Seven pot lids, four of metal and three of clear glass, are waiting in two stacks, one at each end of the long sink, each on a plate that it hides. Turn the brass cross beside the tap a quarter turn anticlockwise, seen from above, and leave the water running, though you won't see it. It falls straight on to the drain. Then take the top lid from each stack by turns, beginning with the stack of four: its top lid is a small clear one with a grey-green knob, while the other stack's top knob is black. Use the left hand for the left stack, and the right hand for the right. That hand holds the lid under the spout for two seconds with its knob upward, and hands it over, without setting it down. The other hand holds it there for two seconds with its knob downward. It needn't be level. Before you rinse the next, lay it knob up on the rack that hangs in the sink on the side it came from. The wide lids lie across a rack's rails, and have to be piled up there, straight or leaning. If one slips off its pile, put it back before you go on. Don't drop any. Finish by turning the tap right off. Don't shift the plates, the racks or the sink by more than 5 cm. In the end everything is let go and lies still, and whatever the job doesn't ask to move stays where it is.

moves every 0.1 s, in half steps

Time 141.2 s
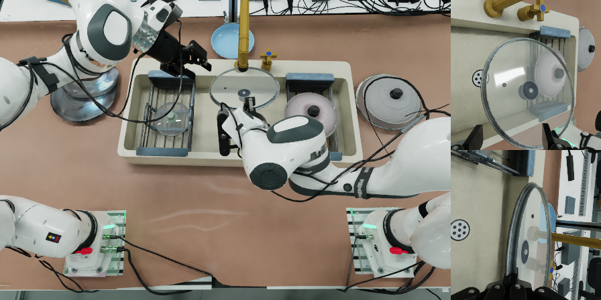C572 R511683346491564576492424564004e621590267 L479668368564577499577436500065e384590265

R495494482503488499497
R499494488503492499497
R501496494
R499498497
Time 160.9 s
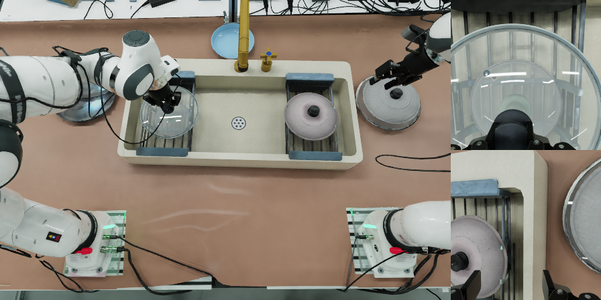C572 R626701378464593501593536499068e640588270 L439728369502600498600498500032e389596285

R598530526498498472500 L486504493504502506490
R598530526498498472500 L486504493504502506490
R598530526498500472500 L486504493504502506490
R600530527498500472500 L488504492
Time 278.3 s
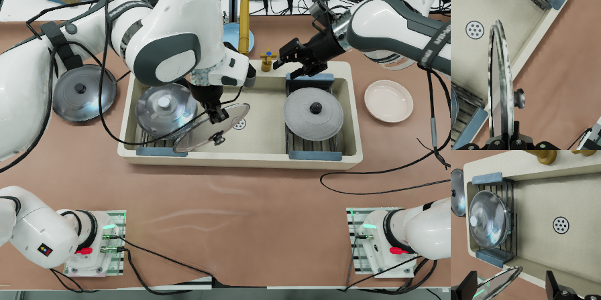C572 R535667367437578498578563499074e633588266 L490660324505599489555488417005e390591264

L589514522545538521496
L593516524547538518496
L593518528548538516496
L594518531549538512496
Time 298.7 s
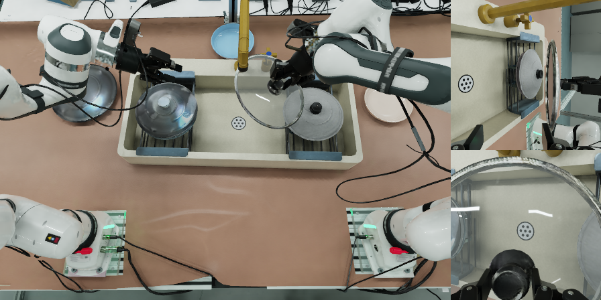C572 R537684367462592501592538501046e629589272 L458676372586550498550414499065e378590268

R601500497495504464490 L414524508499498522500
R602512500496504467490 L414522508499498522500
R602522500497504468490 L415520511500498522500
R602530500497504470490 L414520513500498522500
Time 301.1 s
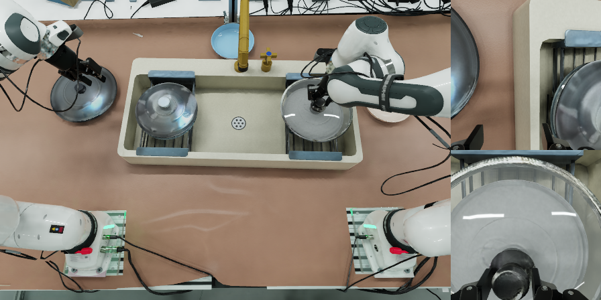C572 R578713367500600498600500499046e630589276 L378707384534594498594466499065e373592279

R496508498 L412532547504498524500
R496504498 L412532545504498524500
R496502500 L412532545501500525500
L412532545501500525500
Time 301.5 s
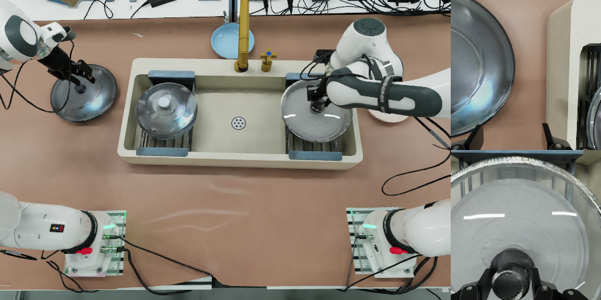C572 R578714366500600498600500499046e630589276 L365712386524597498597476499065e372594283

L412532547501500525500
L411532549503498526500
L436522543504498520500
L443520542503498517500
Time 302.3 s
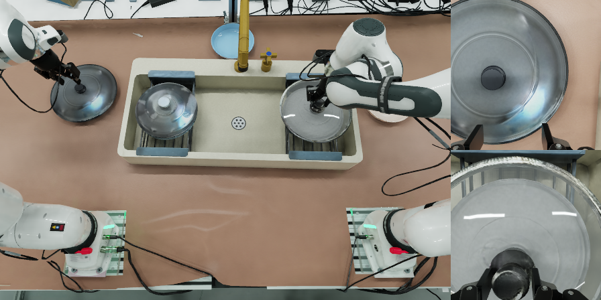C572 R577714366500600498600500499046e630589276 L347719390508600498600492499065e371597290

L469510534503498512500
L469508532504498511500
L472508531504500511500
L472506531504500511500
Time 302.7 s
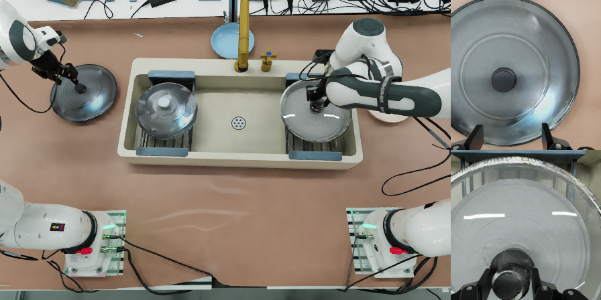C572 R577714366500600498600500499046e630590276 L343720391504600498600496499065e371597292

L474506532504500511500
L476506533503500508500
L477506531503500508500
L481504531503500508500
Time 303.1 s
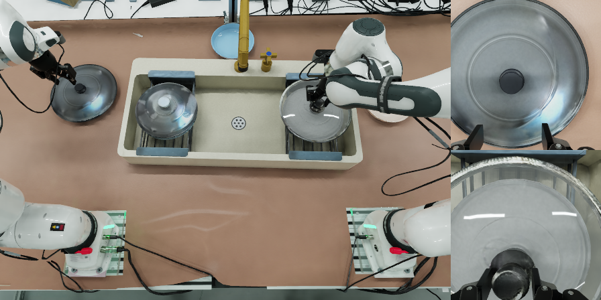C572 R577714366500600498600500499046e630590276 L340721392502600498600498499065e371598293

L486502529504500506500
L491500529504500506500
L493500528504500506500
L494500526505500504500
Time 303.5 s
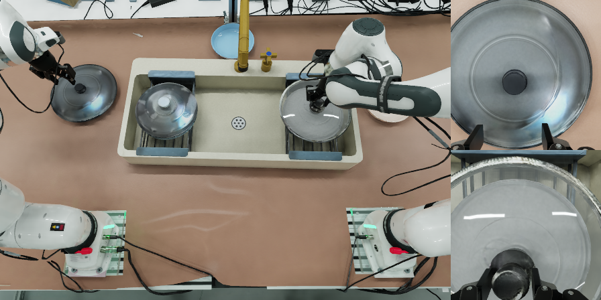C572 R577714367500600498600500499046e630590276 L339721392501600498600499499065e371598293

L494500526
L496500522
R504502497 L499500517
R504502497 L502500510
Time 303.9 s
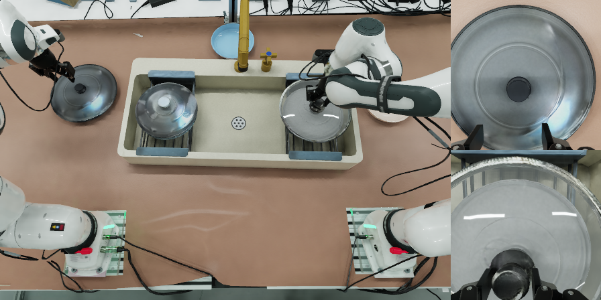C572 R577714367500600498600500499046e630590276 L338721395500600500600500499064e371599295

R504502497 L505500504
R504502497 L504500500
R504502497 L504500497
R504502497
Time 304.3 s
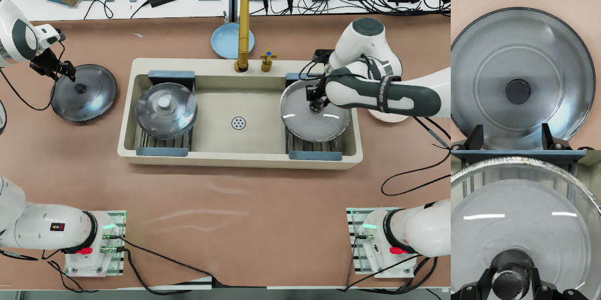C572 R577714367500600498600500499046e630590276 L339722395499600500600501499064e371599295

R504502497
R504502497
R504502497
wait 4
R502502496498500499528 L503522504
R502502496498500499528 L503544508
R502502496498500499528 L503568512
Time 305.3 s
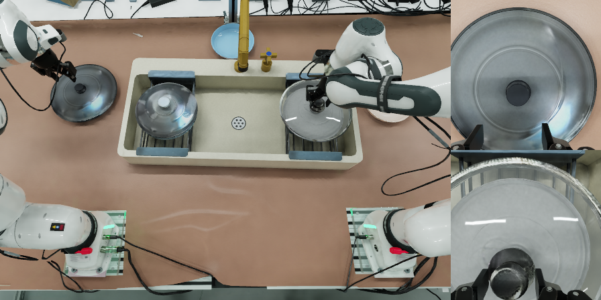C572 R578714366501600497600499499060e630590277 L339723396499600500600501498064e371600296

R500500500500500500521 L504584515
R495466497502498501508 L505592518
R494432495 L506590520
R494404490 L507586523501496494500
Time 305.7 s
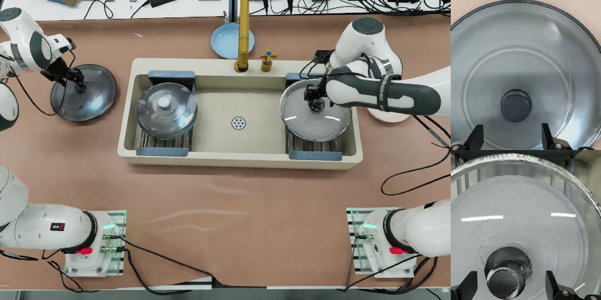C572 R578713366501600496600499498074e630590276 L339736397497600500600503498064e371604303

R493382486 L505582527501496494500
R493402486 L501556525501498494500
R492408483 L500534524503498495500
R492420483 L500514520503500495500
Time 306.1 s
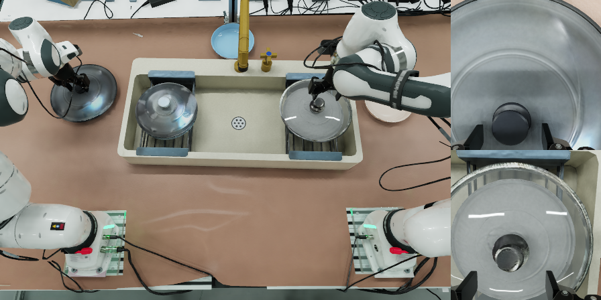C572 R579701365502600497600498499074e632588270 L339745398497600499600503499064e371608308

R490426484 L501502516503500493500
R490440489 L502498514503500493500
R488444488 L501500512502500492500
R488450488 L500500509
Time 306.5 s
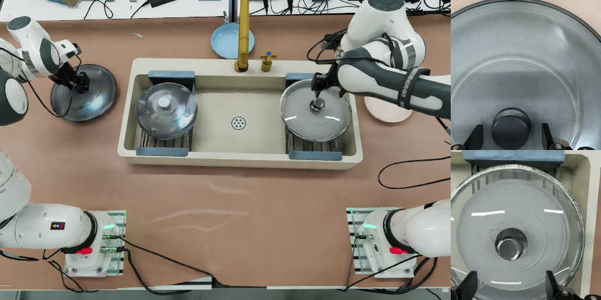C572 R579694364503600497600497499074e633588266 L339744400499600501600501499064e371608309

R488450488 L500502504
R488452488 L502504501
R490454489 L503506499
R490456489 L503504499
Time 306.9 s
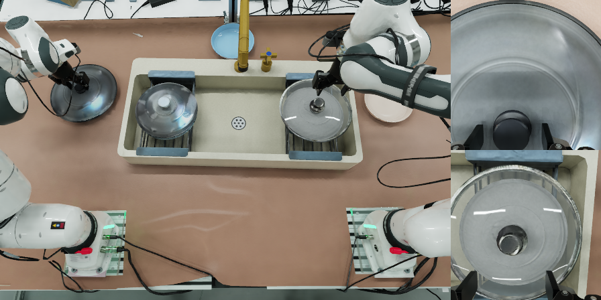C572 R579691363503600497600497499074e634588265 L339744400501600501600499499064e370609309

R490456489
R490456489
R489462490
R489468490
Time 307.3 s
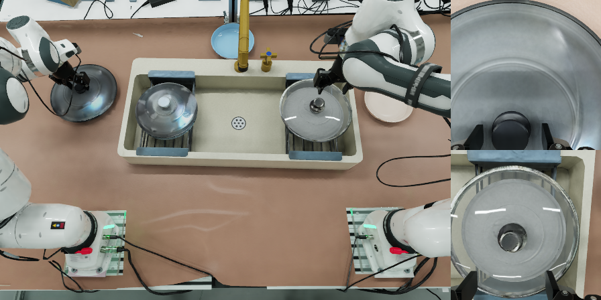C572 R579688363503600497600497499074e634588264 L340745401501600500600499499064e370609310

R489474490
R489478490
R489478490
R493480492
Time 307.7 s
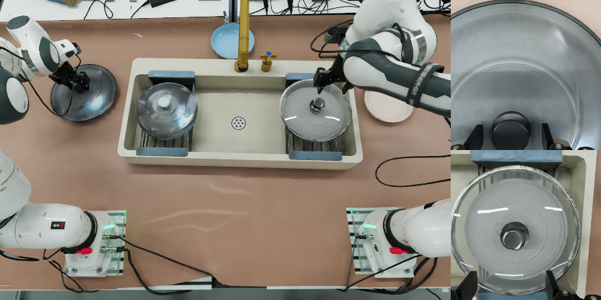C572 R578687362501600497600499499074e634588263 L340745401501600500600499499064e370609310

R496484494
R499492497
hold
R500504500
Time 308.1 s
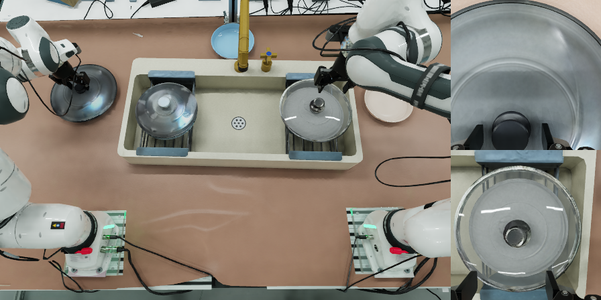C572 R577684362500600498600500499074e635588261 L340745401501600500600499499064e370609310

R500506500
R500506500
R502506501
R501506503
R501506503
R501506503
R501506503
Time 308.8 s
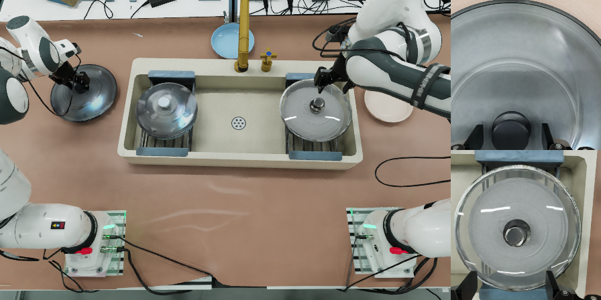C572 R577685361501600498600499499074e635588261 L340745401501600500600499499064e370609310

R499504502
R498504504
R498502504
R497502505
R497500505
R497500505
R497498505
R497498505
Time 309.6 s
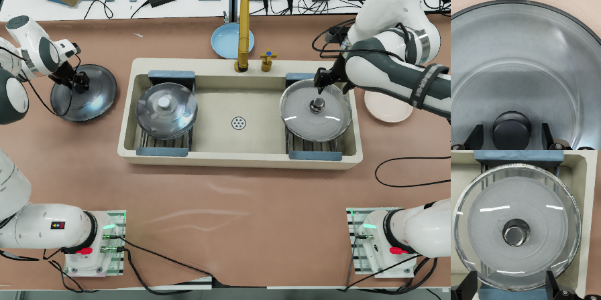C572 R577685361501600497600499499074e635588262 L339745401501600500600499499064e370609310

R498498504
R498498504
hold
L501500498500500500460
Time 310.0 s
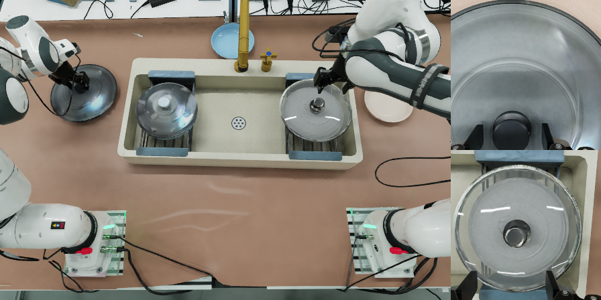C572 R577685362500600498600499499074e635588262 L339745401501600500600499499064e370609309

L501500498500500500460
L501500498500500500460
L501500498500500500460
L501502498502500501462
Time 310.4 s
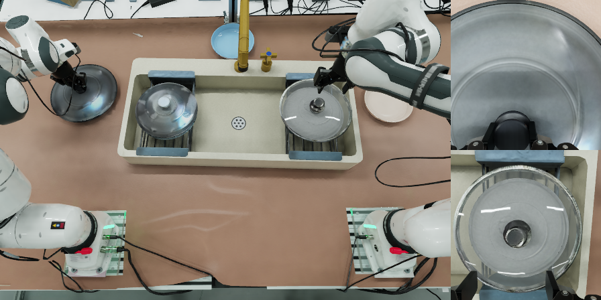C572 R577685362500600498600500499074e635588262 L339744400501600500600499499038e370609309

L501500498502500501462
L501500498502500501462
hold
hold
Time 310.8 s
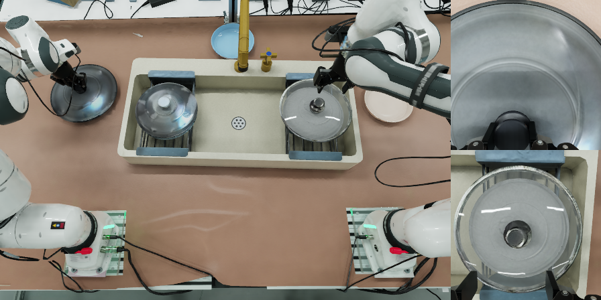C572 R577685362500600498600500499074e635588262 L339744400501600501600499499038e370609309

hold
hold
L502482501
L501462503
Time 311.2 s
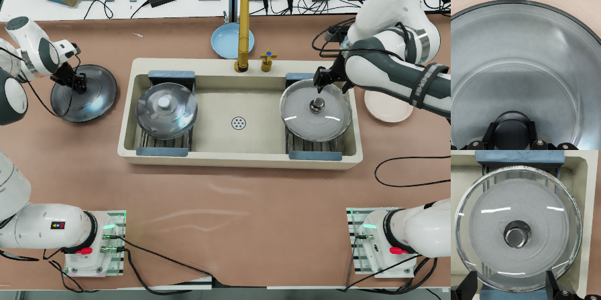C572 R577685362500600498600500499074e635588262 L340744400501600501600499499038e370608308

L501434503
L498408504499500502490
L496390503
L495382502
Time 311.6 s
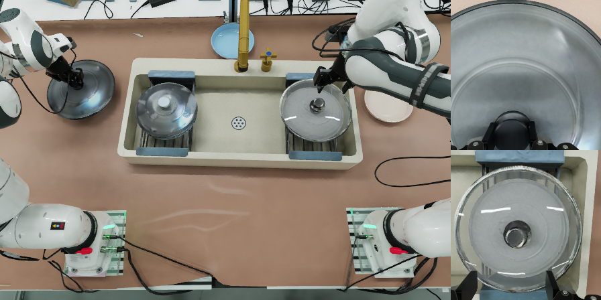C572 R577685362500600498600500499074e635588262 L341734400502600502600498498038e371605304

L492380503497498505490
L492384503497498505490
L498388504495498506490
L506390505496498505490
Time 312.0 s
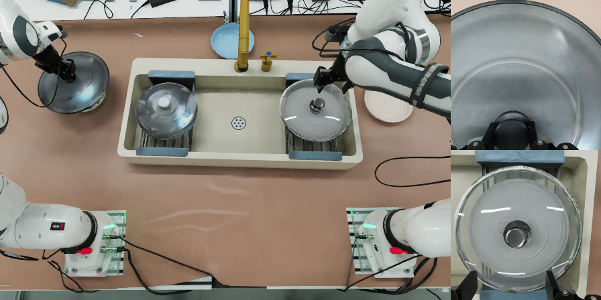C572 R577685362500600498600500499074e635588262 L342719398503600501600497497038e371599295

L521398503497496505490
L533404500497496505490
L550418493497496505490
L561428487496496503490
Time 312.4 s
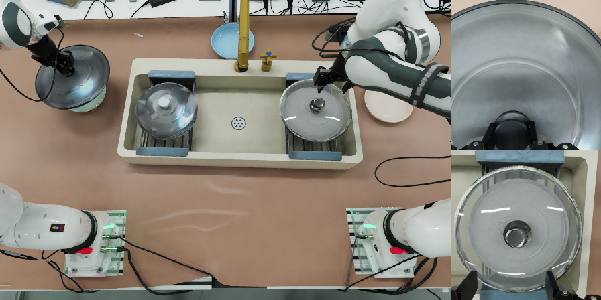C572 R577685362500600498600500499074e635588262 L349707397504600501600496498038e372596289

L570442482
L576454476499498502490
L577460472499498502490
L578460471499496502490
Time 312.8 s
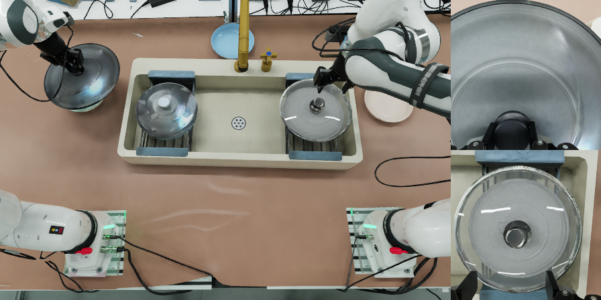C572 R577685362500600498600500499074e635588262 L361703393507600500600493497038e374594283

L579458469499496502490
L580456471500496500490
L580456471
L582456472500496500490
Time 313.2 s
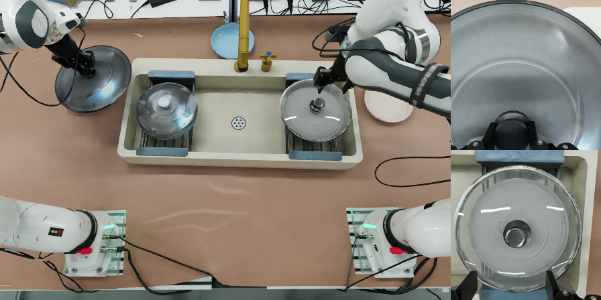C572 R577685362500600497600500499074e635588262 L375699388508600499600492497038e375592277

R488494501501502512468 L583456473501496498490
R474490503501502525468 L583456475
R466484506503500535469 L584456476500494496490
R464482510505500540486 L589456476500494496490
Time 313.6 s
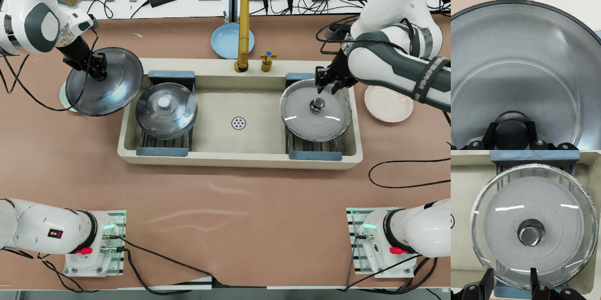C572 R572684362489599496599511498042e635588262 L387695384510600499599490496038e376591271

R468480507506500543500 L591456477501494494490
R468482503508500544500 L591456477501494494490
R470484497508500544500 L591454477501494494490
R468484494509502542500 L591454477501494494490
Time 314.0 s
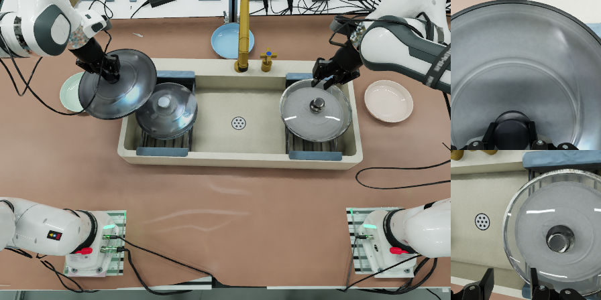C572 R566681365467594496595533498042e637588262 L401692379513599499599487496038e376590267

R467484491509502542500 L591454477500494496490
R467484491509502542500 L593454477500494496490
R467484491506502543500 L593454477501494494490
R469484492506502543500 L594454478501494494490
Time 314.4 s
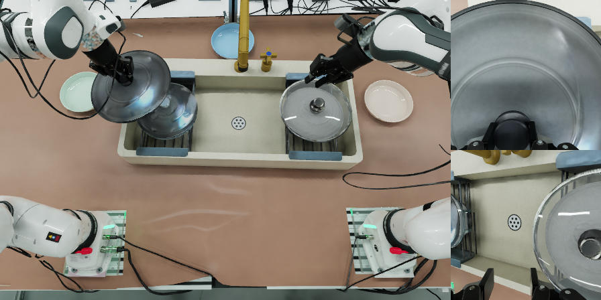C572 R559677366447585497585553498042e639588261 L414688374515599499599485496038e377590263

R470484493507502541500 L593454477501494494490
R470486493507504541500 L593454477501494494490
R470488493507504541500 L595458481501494494490
R470490493505504540500 L596462484500494491490
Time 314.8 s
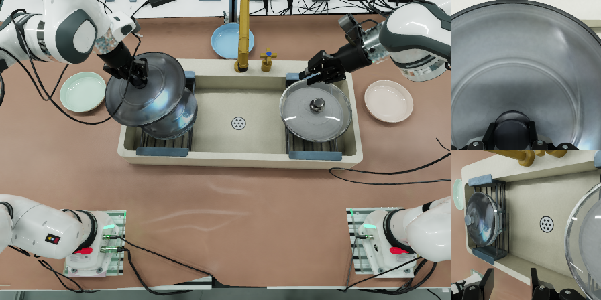C572 R553674366429571498571571499042e640588262 L428685370518598499598482496038e378589261

R472492493505504540500 L598468489500494491490
R471494495504504539500 L602472495501494489490
R470496497504504539500 L605476503502494487490
R469498496502502538500 L608482509502494487490
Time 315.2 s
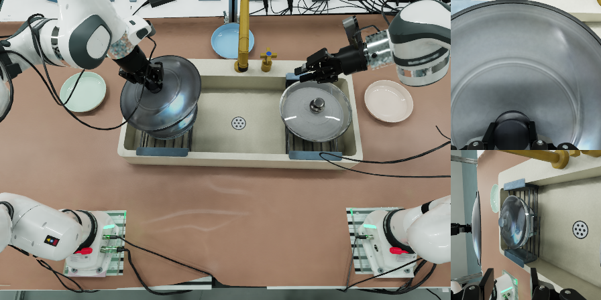C572 R548669367415553501553585500042e641588263 L441684365523597498597477496038e379589260

R468502498500500538500 L610490516502494487490
R468504498500500538500 L613498523500494487490
R478512499500500524500 L615502528499494484490
R491518496498502513500 L618504531499494484490
